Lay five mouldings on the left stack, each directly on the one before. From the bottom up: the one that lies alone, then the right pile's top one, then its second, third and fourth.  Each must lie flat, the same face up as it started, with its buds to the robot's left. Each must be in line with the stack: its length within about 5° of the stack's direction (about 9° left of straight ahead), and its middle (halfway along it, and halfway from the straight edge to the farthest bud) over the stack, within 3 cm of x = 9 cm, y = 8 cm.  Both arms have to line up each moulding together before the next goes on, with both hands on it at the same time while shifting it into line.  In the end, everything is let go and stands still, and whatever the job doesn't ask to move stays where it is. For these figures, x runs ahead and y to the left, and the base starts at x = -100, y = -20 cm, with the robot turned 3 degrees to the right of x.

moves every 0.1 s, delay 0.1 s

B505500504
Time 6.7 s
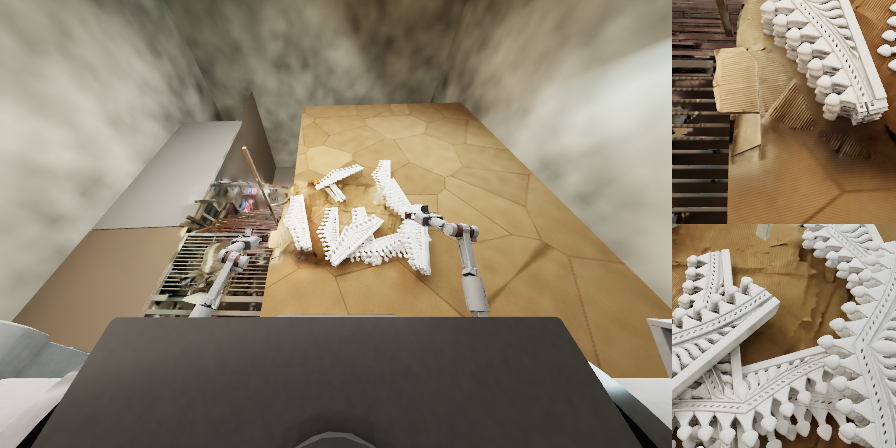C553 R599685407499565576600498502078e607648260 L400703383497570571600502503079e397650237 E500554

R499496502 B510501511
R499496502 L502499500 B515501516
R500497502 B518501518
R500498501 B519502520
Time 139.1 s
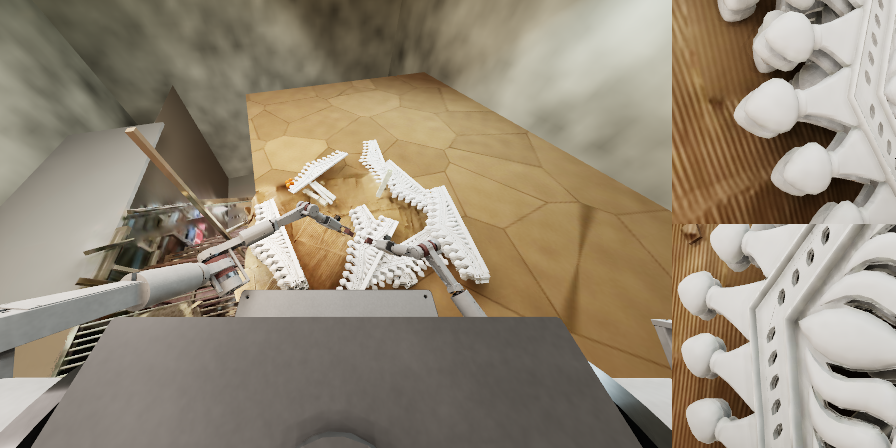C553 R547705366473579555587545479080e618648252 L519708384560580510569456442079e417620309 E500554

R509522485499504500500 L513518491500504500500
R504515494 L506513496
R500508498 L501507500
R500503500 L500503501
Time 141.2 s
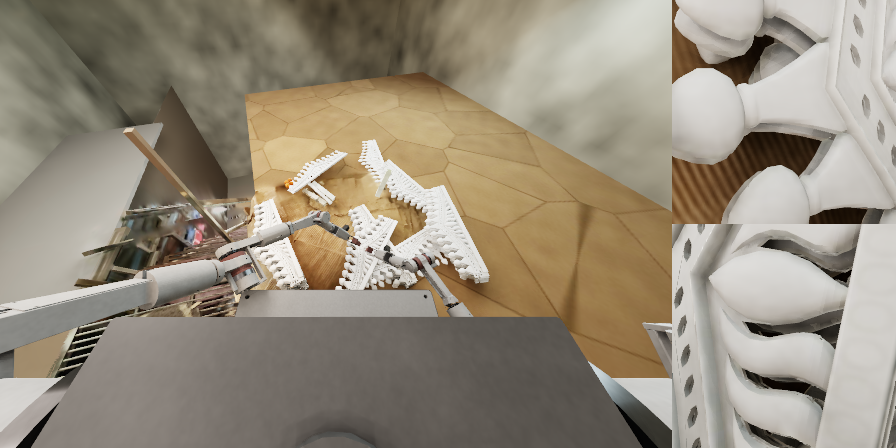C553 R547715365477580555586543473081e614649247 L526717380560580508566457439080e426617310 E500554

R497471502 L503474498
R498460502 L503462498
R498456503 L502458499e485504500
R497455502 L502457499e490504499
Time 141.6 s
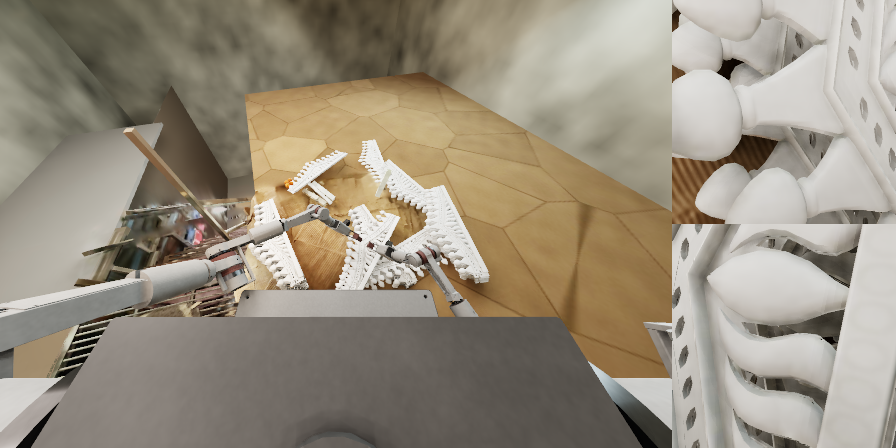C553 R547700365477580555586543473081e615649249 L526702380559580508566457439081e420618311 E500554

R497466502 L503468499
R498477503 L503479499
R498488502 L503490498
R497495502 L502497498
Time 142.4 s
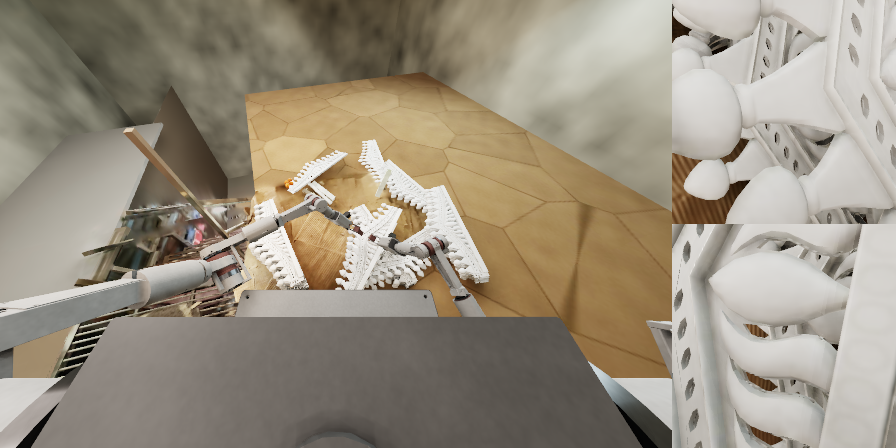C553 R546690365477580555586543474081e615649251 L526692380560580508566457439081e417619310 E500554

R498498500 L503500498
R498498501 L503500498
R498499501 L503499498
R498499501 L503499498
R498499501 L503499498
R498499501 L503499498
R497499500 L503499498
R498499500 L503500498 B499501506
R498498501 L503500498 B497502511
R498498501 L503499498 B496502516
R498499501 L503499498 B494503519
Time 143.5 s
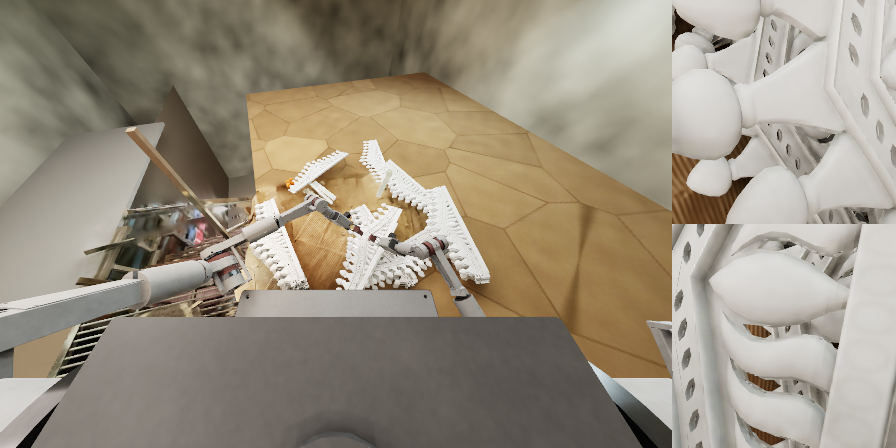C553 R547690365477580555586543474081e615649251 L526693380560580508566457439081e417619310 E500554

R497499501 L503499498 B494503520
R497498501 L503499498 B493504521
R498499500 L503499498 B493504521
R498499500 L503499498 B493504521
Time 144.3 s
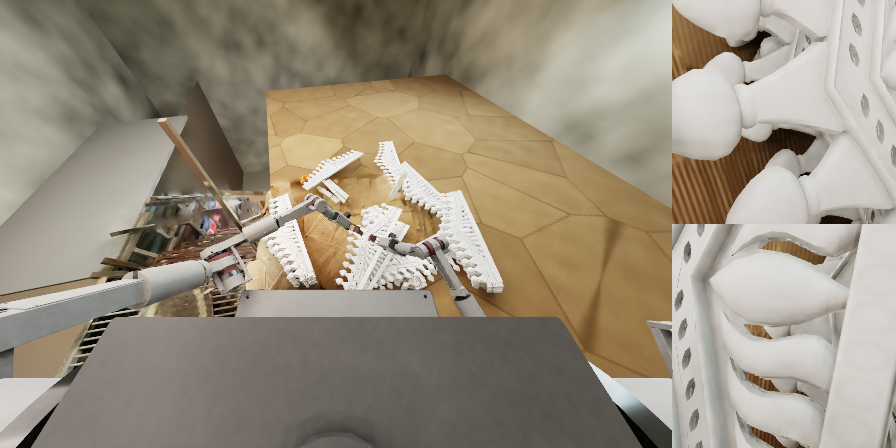C553 R546690365477580555586543474081e615649251 L526693380560580509566457439081e417619310 E500554

R498498501 L503499498 B493503520
R498499501 L503499498 B494503521
R498499500 L503499498 B494503521
R498499500 L503499498 B494504521
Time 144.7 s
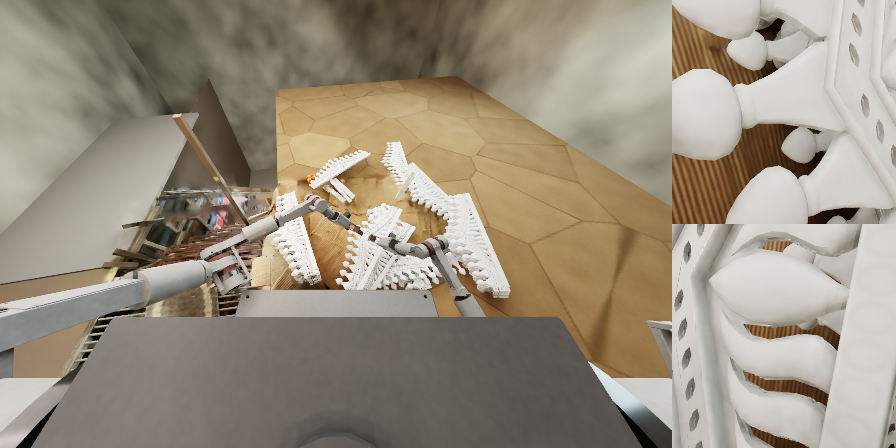C553 R546690365477580555586543474081e615649251 L526693380560580508566457439081e417619310 E500554

R498499501 L503499498 B493504521
R497498501 L503500498 B493504521
R498498501 L503500498 B493504521
R498499501 L503499498 B493504521
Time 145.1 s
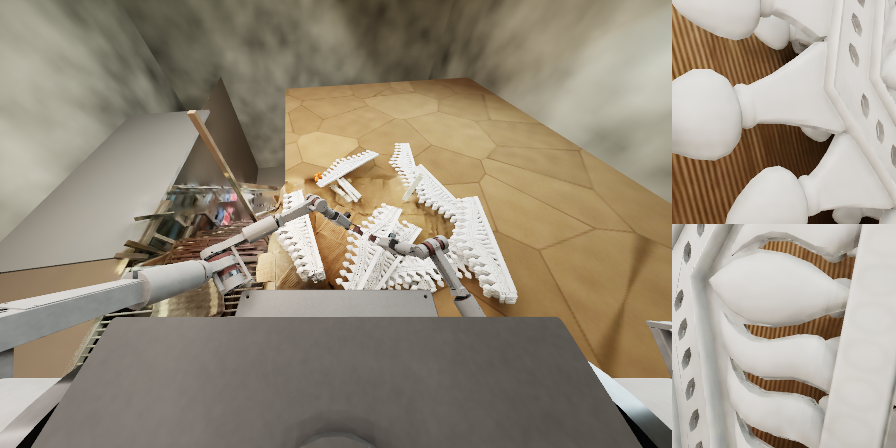C553 R546690365477580555586543474081e615649251 L526693380560580508566457439081e417619310 E500554

R498499501 L503499498 B493504521
R498499501 L503499498 B493504520
R498499501 L503499498 B493504520
R497498500 L503499498 B494504520
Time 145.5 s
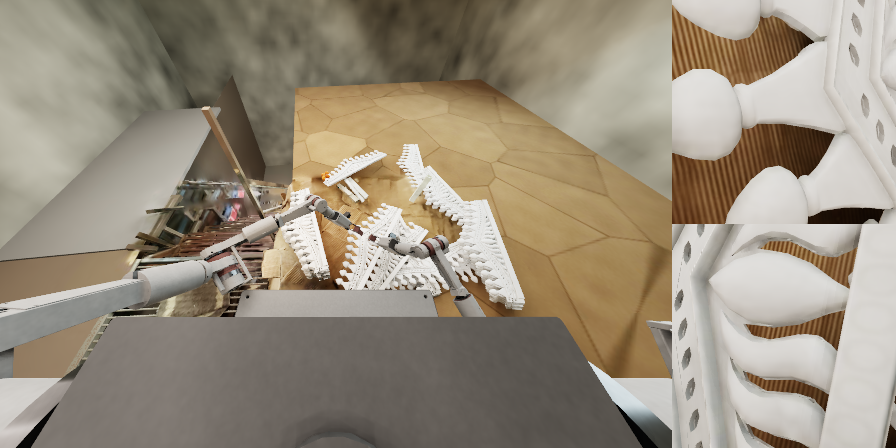C553 R546690365477580555586543474081e615649251 L526693380560580509566457439081e417619310 E500554

R497498500 L503499498 B494504521
R498499501 L503499498 B494504521
R498499501 L503499498 B493504521
R498499501 L503500498 B493504521
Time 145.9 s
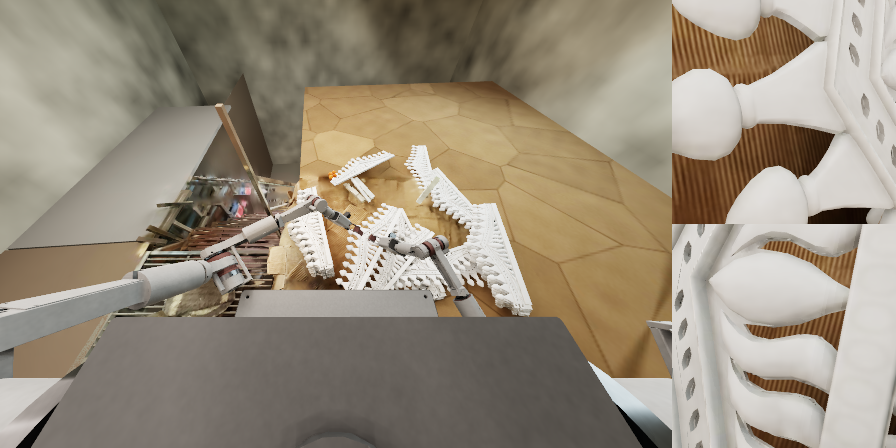C553 R546690365477580555586543474081e615649251 L526693380560580508566457439081e417619310 E500554

R498499501 L503500498 B493504521
R498498501 L503499497 B493503521
R497499500 L503499498 B494503521
R497499500 L503499498 B494504521
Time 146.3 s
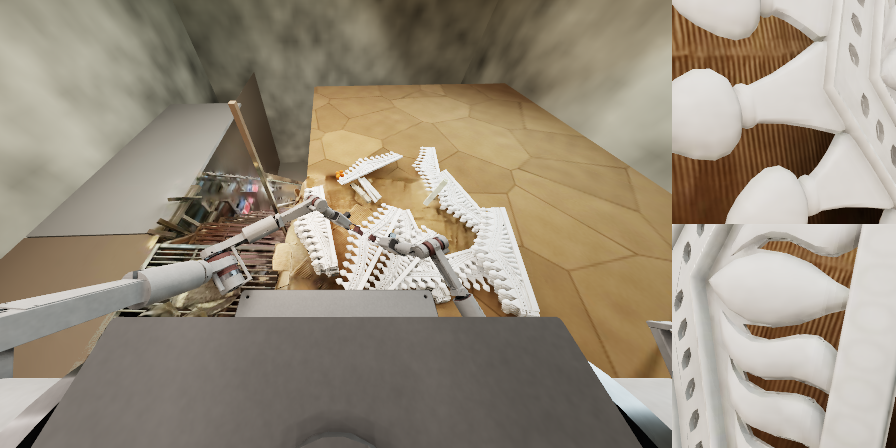C553 R546690365477580555586543474081e615649251 L526692380560580509566457439081e417619310 E500554

R498499501 L503499498 B494504520
R498499501 L503499498 B493504520
R498498501 L503499498 B493504521
R498498500 L503500498 B493504521
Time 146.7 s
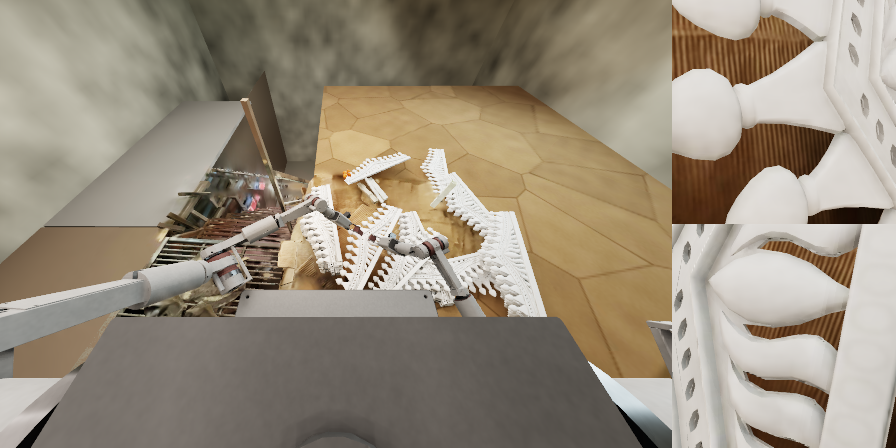C553 R546690365477580555586543474081e615649251 L526692380560580508566457439081e417619310 E500554

R498499501 L503500498 B493504521
R497499501 L503499498 B494504520
R497499500 L503499498 B494504520
R498499501 L503499498 B494504520
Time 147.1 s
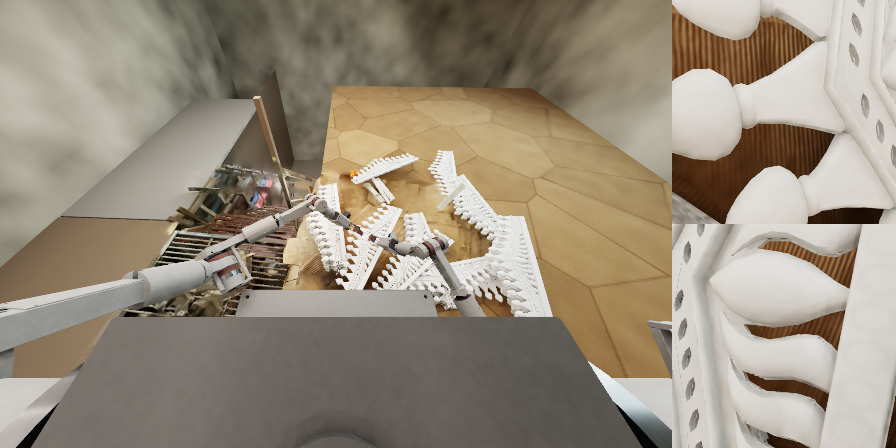C553 R546690365477580555586543474081e615649251 L526693380560580508566457439081e417619310 E500554

R498498501 L503499498 B493504521
R498498500 L503500498 B493504521
R498499501 L503500498 B495503515
R498499501 L503499498 B497502510
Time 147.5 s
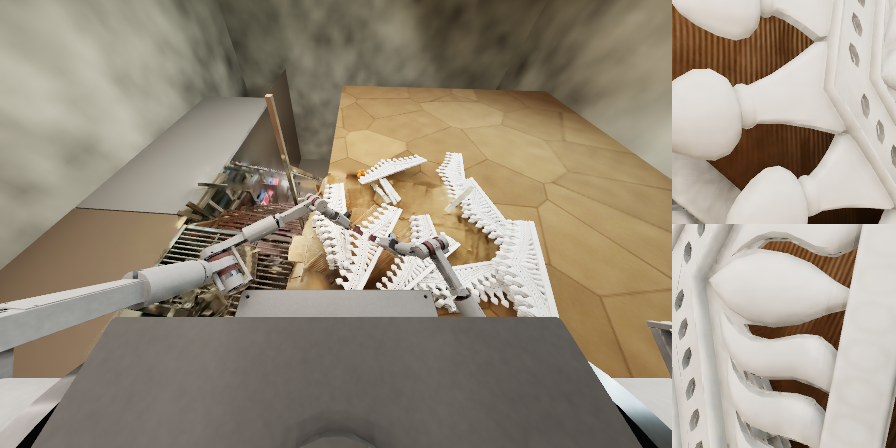C553 R546690365477580555586543474081e615649251 L526693380560580508566457439081e417619311 E500554

R498499500 L503499498 B498501505
R498499501 L503499498
R497499501 L503499498
R498499500 L503499498
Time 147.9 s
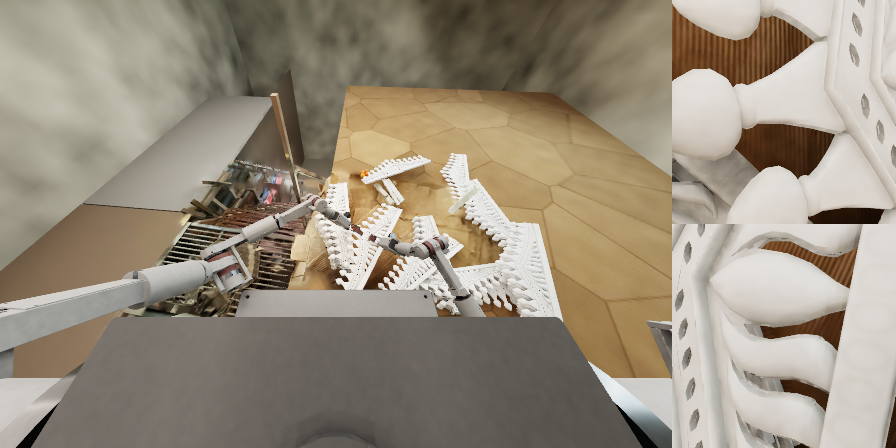C553 R546690365477580555586543474081e615649251 L526693380560580508566457439081e417619310 E500554

R498498501 L503499498
R496498503 L501499499
R495499505501499501500 L500499501499499499500
R490499514501495501500 L494500508499496499500
R486500521501493500500 L488501515499493500500
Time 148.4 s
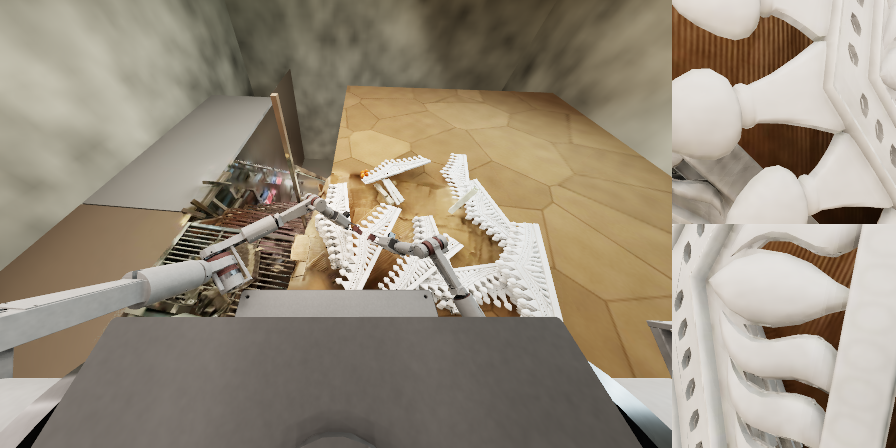C553 R545691368475580554587544476081e614648255 L524693382560580510568457441081e416619310 E500554

R484499526501492500500 L485501518499491500500
R482499528500490501500 L483500519500491499500e493506495
R482499530501490501500 L483501520500491499500e494506495
R482499530501491500500 L484501520499490499500
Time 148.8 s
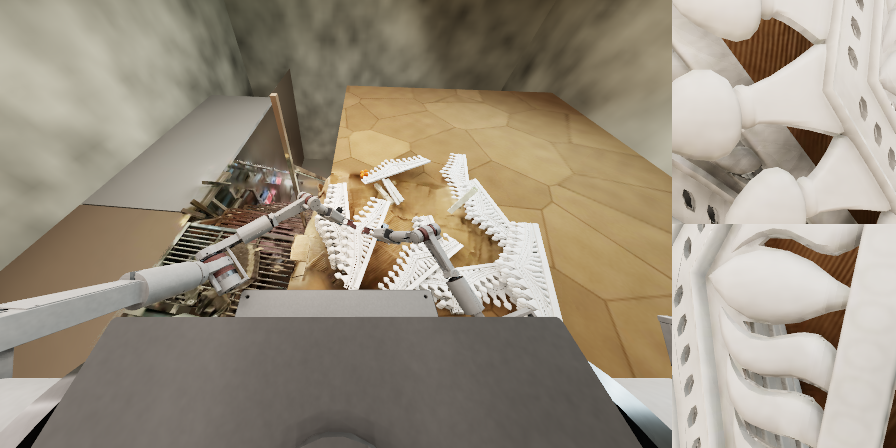C553 R538691379467580551589544489082e613646267 L515693391558580518575457450081e413620309 E500554

R482499529500491500500 L483501519499490500500
R481498529500491501500 L483501520500491500500
R480498529501491501500 L484501520500491499500
R480499529501491500500 L484501520500491499500
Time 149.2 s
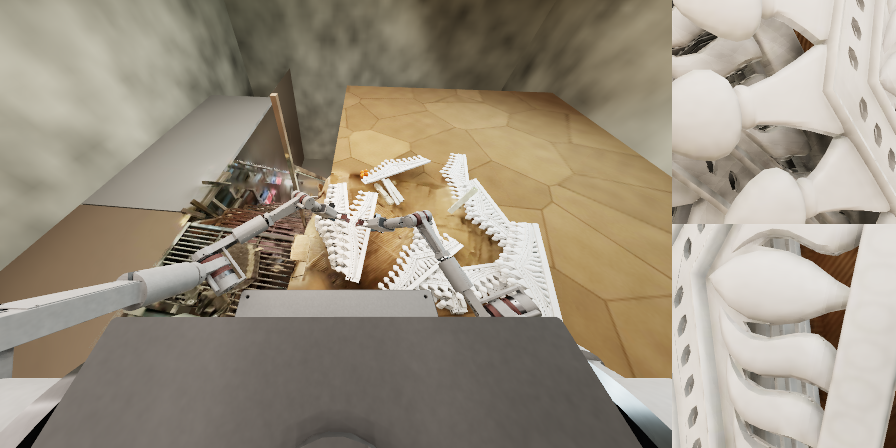C553 R531692391460580546590544501082e609641281 L507694400554580526582457462081e410621309 E500554

R481499529500490500500 L484501520500491499500
R480498529500490501500e488481535 L484500520500491499500
R480497529501491501500 L484500520500490500500
R481499529500491500500 L485500521500490500500
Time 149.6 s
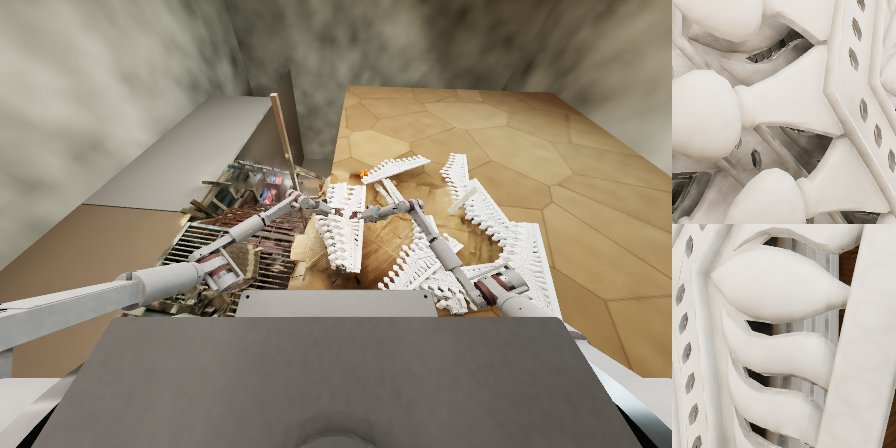C553 R523692404454579539588544515082e603634295 L498695409550580534587457475081e408620309 E500554

R481499527500492500500 L487500519500492499500e498495505
R481497525501492501500 L487500517500493499500e497495505
R487497515500495501500 L492500511500495500500
R492497507500498500500 L499499505
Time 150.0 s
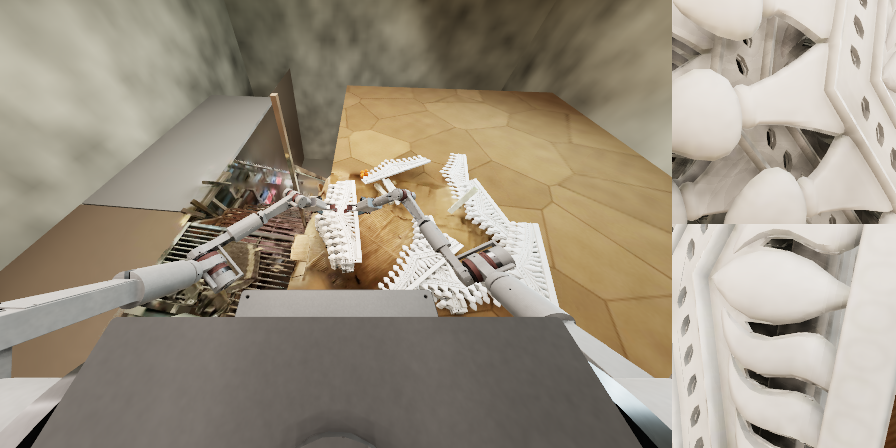C553 R517692413450579534586544525082e596626305 L492696416546580539589457484081e408620310 E500554

R495499503 L502499501
R497499501 L503499500
R497499500 L503499500
R497499500 L503498500
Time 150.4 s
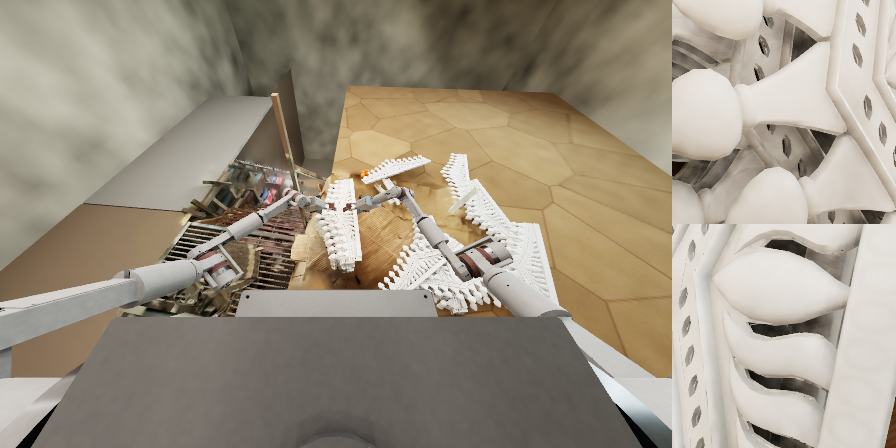C553 R517692414450580534586544525082e594625307 L491696416546580539589457484081e408619310 E500554

R497499500 L504499500
R498499499 L504499500
R497499499 L503498499
R497499500 L503499499
R498499500 L504499500
R498499499 L504499500
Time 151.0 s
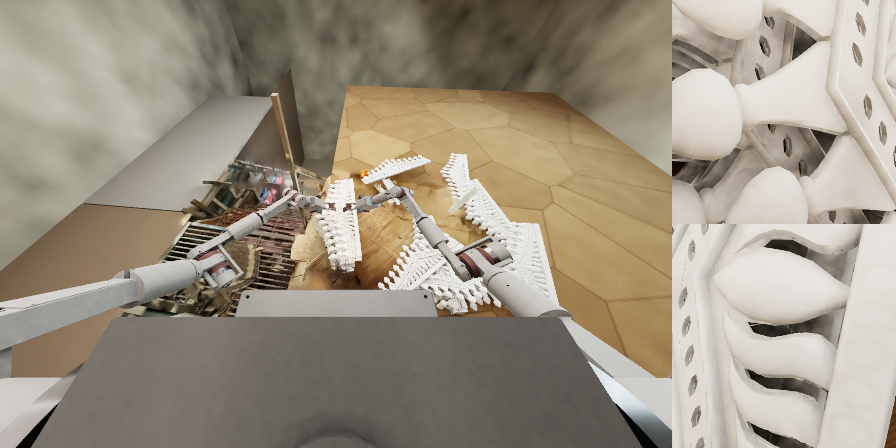C553 R517692414450580534586544525082e594625307 L491696416546580539589457484081e408619310 E500554

R497499499 L503498500
R497499500 L504498499
R497499500 L503499499
R497499500 L503499500
R497499499 L503499500
